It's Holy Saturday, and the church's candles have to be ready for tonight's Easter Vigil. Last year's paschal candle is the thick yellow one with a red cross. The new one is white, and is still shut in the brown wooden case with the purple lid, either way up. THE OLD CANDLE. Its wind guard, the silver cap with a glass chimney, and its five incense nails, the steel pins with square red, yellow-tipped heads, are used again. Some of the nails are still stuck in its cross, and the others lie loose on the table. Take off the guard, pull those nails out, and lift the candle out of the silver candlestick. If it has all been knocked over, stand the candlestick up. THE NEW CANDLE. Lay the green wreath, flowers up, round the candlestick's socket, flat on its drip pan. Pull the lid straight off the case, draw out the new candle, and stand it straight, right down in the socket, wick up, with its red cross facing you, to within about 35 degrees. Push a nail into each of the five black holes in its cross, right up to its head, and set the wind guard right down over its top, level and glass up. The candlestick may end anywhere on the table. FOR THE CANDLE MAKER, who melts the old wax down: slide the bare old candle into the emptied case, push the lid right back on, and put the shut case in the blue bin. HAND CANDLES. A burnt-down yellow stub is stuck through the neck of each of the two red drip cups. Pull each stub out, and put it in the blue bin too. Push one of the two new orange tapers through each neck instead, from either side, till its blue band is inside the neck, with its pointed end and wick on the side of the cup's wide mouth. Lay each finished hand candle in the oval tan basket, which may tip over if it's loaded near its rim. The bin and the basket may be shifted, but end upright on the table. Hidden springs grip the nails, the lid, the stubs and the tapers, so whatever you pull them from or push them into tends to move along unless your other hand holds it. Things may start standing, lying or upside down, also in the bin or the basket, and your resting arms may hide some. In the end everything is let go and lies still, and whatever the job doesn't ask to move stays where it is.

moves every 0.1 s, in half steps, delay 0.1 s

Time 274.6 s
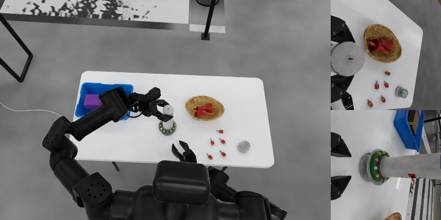C564 R521816349462550578590500544036e608756248 L511770377569571515521501402057e403719313

L500516500
L500516500
L500514500
L500516500
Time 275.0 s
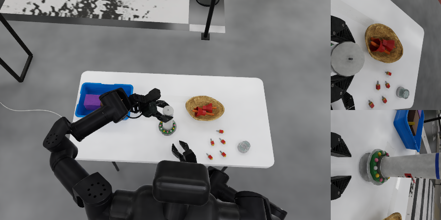C564 R521816349462550578590500544036e608756248 L511772377569571515520501402057e403720313

L500514500
L500510500
L500508500
L500506500
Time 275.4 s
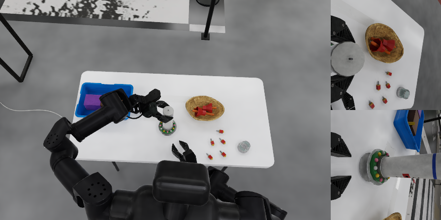C564 R521816349462550578590500544036e608756248 L511773377570570515520501402057e403720313

L500506500
L498506500
L498506500
L498506500
L498506500
L500500500
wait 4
L500500500500500500522
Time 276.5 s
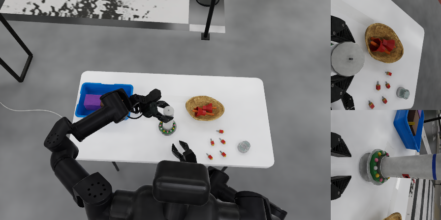C564 R521816349462550578590500544036e608756248 L511773377569571515521501402057e404720313

L500500500500500500522
L500500498500500498518
L500500498500500498508
hold
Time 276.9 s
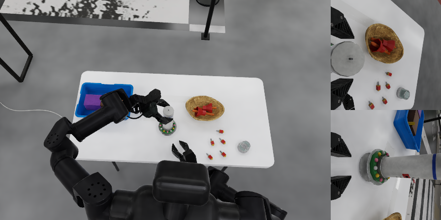C564 R521816349462550578590500544036e608756248 L511774377569571515521501402077e403720313

hold
hold
hold
hold
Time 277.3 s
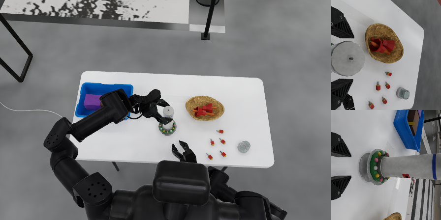C564 R521816349462550578590500544036e608756248 L511773377570570515521501402077e402720312

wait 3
L484478498
L468458494
L460440497502496502500
L462436494500494502500
L480438496498482504500
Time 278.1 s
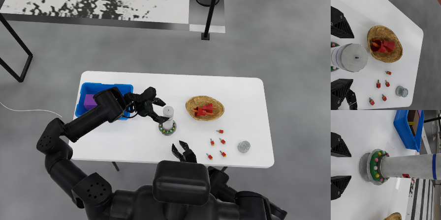C564 R521816349462550578590500544036e608756248 L504763375569571516523499403077e399716310

L496444498497470506500
L507446495497466506500
L506446497497466506500
L506452497495466505500
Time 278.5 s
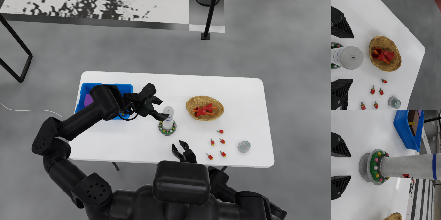C564 R521816349462550578590500544036e608756248 L504754374560575529546497411077e399714312

L504456498496464504500
L502466500495464505500
L502474500495464505500
L504484498495464505500
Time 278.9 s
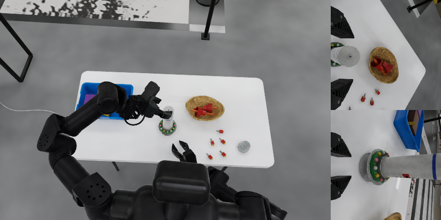C564 R521816349462550578590500544036e608756248 L504746373548578541569496427077e403713315

L505494495493464507500
L507502491493466507500
L507508491493466505500
L507518489493466505500
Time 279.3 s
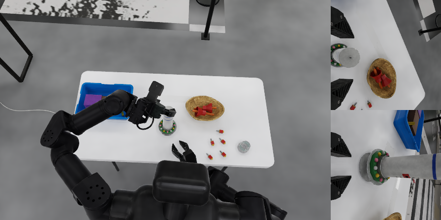C564 R521816349462550578590500544036e608756248 L505745373532581548586496449077e406713318

L508524487493466505500
L508532485493466505500
L508534487493466505500e526498519
L509542489493468505500e521468525
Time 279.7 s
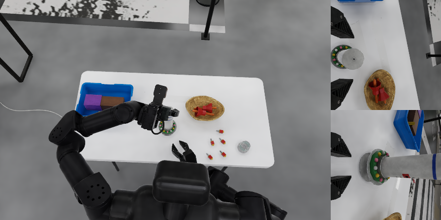C564 R521816349462550578590500544036e608756248 L506751371516585550597497474077e411715321

L504538496495470507500
L502528496497482506500
L502520502500494504500
L501518510e501472506
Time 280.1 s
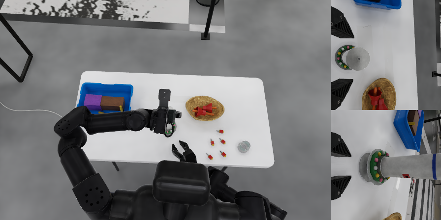C564 R521816349462550578590500544036e608756248 L506757370506586550599500488077e414710324

L501518512e501464508
L497514512
L497514510
L499514508
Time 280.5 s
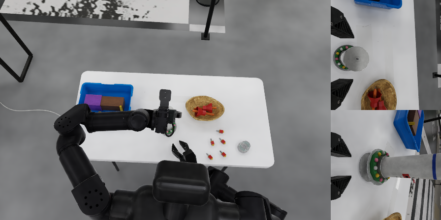C564 R521816349462550578590500544036e608756248 L507760372506586550599500489077e414706325

L501514508e503472506
L501514506500498500500e505464509
L497502506
hold
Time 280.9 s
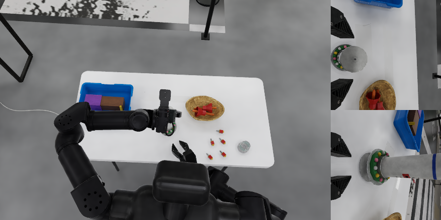C564 R521816349462550578590500544036e608756248 L507762374506586550599499490077e415703325

hold
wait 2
L501514508
L504526515498500502500
L502532516
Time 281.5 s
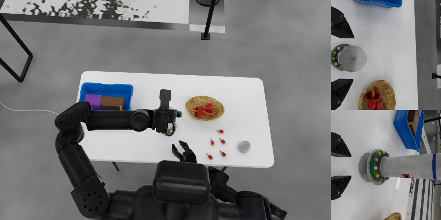C564 R521816349462550578590500544036e608756248 L507764375505587550599500490077e415702326

L502528514e507488505
L499524510e505484505
L497512508
L499508508
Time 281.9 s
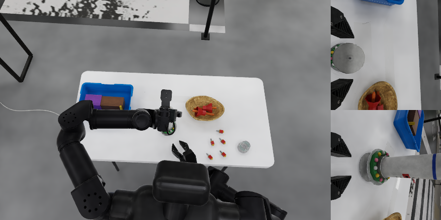C564 R521816349462550578590500544036e608756248 L507769377505587549599500490077e417702327

L501510508
L501512508
L501516508e505486505
L501516508e505482505
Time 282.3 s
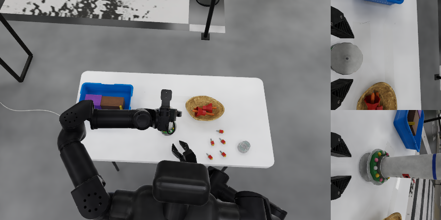C564 R521816349462550578590500544036e608756248 L508771378506587549599500489077e418701327

L497508508
L498502504500500500466
L500498502500500500466
L498500502500500500472
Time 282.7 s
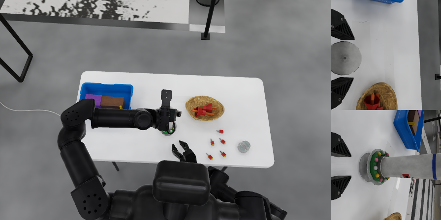C564 R521816349462550578590500544036e609755248 L508772379505587549599500490056e418700328

L498500502500500500488
L500500500500500500487
L500500500500500500487
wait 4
R523490489498496500500 L498502498500504500490
R547480477494492497500 L498506498500506502490
R566476471493492495500 L498506498500512502490
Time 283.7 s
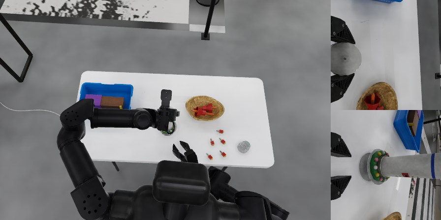C564 R525814348460552576589500546036e613752247 L508772379506587549599500487056e418699327

R564476469493492495500 L500504498500520502490
R564478467495492495500 L498504498498522500490
R564482467495490495500 L498506498498522500490
R566486465493490493500 L498504498500524502490
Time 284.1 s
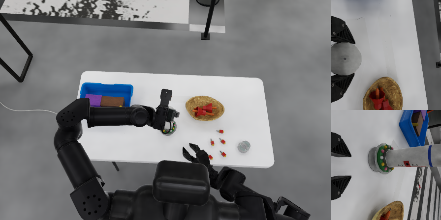C564 R537810342458556571586500551036e626739246 L508772379514587547596500472056e415697326

R568486468493492493500 L500504498500526502490
R564490467493490495500 L498504498500526502490
R566496465493490495500 L498504498498526500490
R568500466493492493500 L498506498498526500490
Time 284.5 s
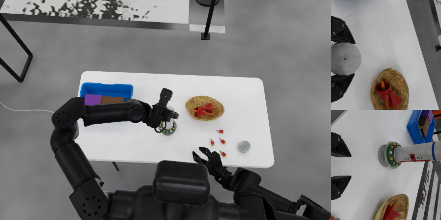C564 R551808336456561565582500557036e636723246 L509772378523587544589500454056e413694325

R566504465491490493500 L498504498500526502490
R566508465491490495500 L498504498500526502490
R570512468493492495500 L498504498500526502490
R568520466493492493500 L496504498498524502490
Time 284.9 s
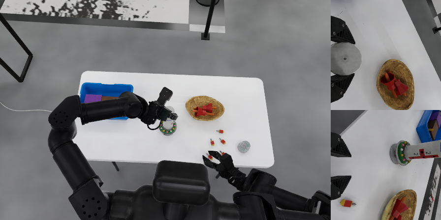C564 R564808330454566559579500562036e641709248 L510772378531587539578501438056e412692324

R558524469493492493500 L496506498498522502490
R547522473493494495500 L498504498500520500490
R539516478494496497500 L498504496500516500490
R526510485496496498500 L496504498500508502490
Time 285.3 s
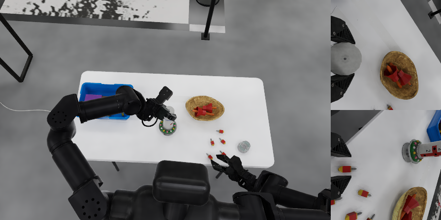C564 R573811326453569555576500565036e643702250 L510772378536587534568500427056e412691324

R511516495 L498506498500508502490
R498518502 L498506498500510502490
R493516507 L498504498500510502490
R493510509 L496504498500508502490
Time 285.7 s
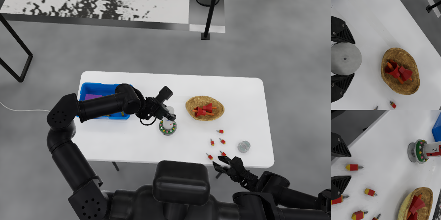C564 R574815325453570553575500566036e643703249 L510772378538587532564501423056e412690324

R495510509 L496506500500506502490e498508500
R495510509 L496506500500506500490e498510500
R495510509 L498504500498508500490
R495506505 L498504500
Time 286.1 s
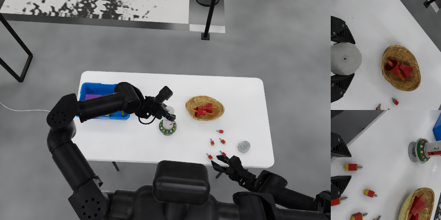C564 R573817327453570554575500566036e642706248 L510772378540587530559500420056e412691324

R498504504 L498504498
R500502502 L496504498
L496504498
L498504498
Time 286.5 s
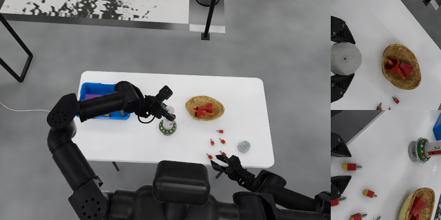C564 R573817327453570554575500566036e641709248 L510772378540587529559500419056e412690324

L498504498
L498504498
L498504498
L498504498
R495510507 L498504498
R490518513498502500500 L498504498
R488516517 L498504498
R493506511 L498504498
R495506509 L498504498
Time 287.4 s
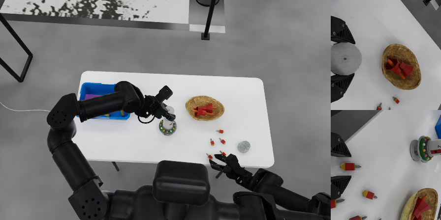C564 R571820330454571553576500565036e640713247 L510772378540587529559500419056e412690324

R493510507 L498504498
R491510509 L498504498
R493510509 L498504498
R493510509 L498504498
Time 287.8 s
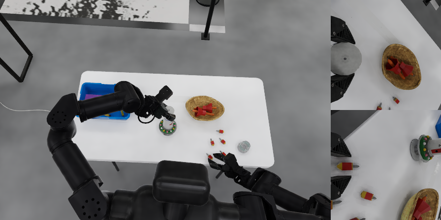C564 R570822331454571553576500565036e639716247 L510772378540587529559500419056e412690324

R493510507 L498504498
R496506504500500500470 L498504498
R498502500500500500470 L498504498
R500502498500500500478 L498504498
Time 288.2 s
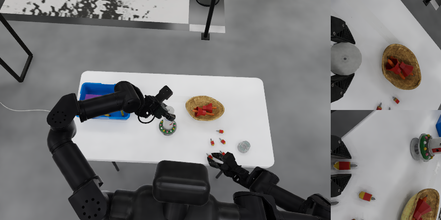C564 R569823332454571554576500565016e639718247 L510772378540587529559500419056e412690324

R500502498498500500491 L498504498
R498502498498500500491 L498504498
R498502498500500500491 L498504498
L498504498
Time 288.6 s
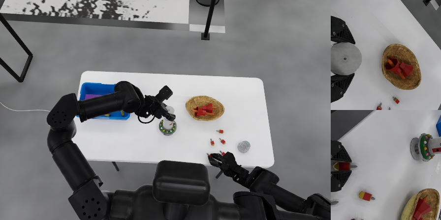C564 R569823333454571553576500565016e639718247 L510772378540587529559500419056e412690324

L498504498
L498504498
L498504498
L498504498
L498504498
L498504498
L498504498
R496476500 L498504498
R490452503498502500490 L498504498
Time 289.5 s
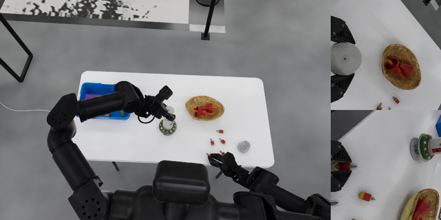C564 R569822332454571553576500565016e639718247 L510772378540587529559500419056e412690324

R466448518500504500490 L498504498
R444456532504508500490 L498504498
R448466530504506502490 L498504498
R446464530504506502490 L498504498
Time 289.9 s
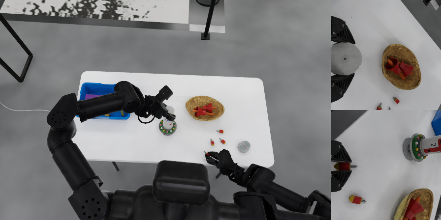C564 R561816334457572555579501562016e638719248 L510772378540587529559500419056e412690324

R443464536502510500490 L498504498
R429458536504510504490 L498504498
R433458539504508504490 L498504498
R433460537504510502490 L498504498
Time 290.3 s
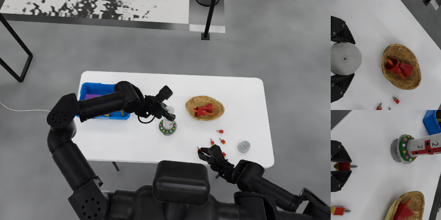C564 R551811339461572557583501555016e633729250 L510772378540587529559500419056e412690324

R435458539504510502490 L498504498
R431458536504508502490 L498504498
R433458537504508502490 L498504498
R432458534504508504490e436566527 L498504498
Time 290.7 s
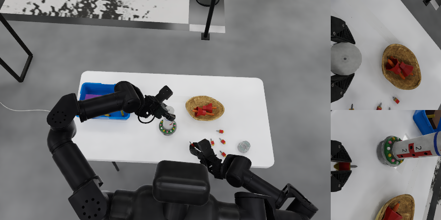C564 R539805345466572560587500549016e624741255 L510772378540587529559500419056e412690324

R434460535504510502490e430564530 L498504498
R433460537502512502490 L498504498
R436462535502510502490 L498504498
R442466531502508502490 L498504498
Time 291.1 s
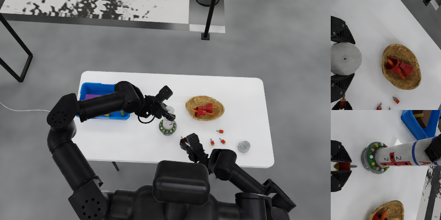C564 R526799351471572563591500542016e611752261 L510772378540587529559500419056e412690324

R449472526502506502490 L498504498
R459476523502506502490 L498504498
R468480518 L498504498
R480486512 L498504498
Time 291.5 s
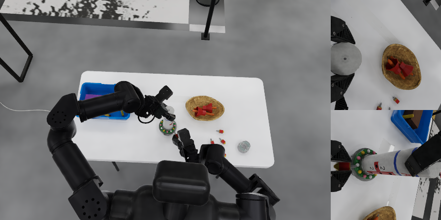C564 R518795354473571564592500538016e601757266 L510772378540587529559500419056e412690324

R486490515502502500490 L498504498
R490492519 L498504498
R488490519 L498504498
R492490517 L498504498
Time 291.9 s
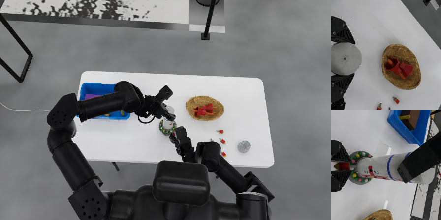C564 R515794357474571565593500538016e597759269 L510772378540587529559500419056e412690324

R490492515 L498504498
R490492515500502500490e479506508 L498504498
R492492515e479506508 L498504498
R496492514 L498504498
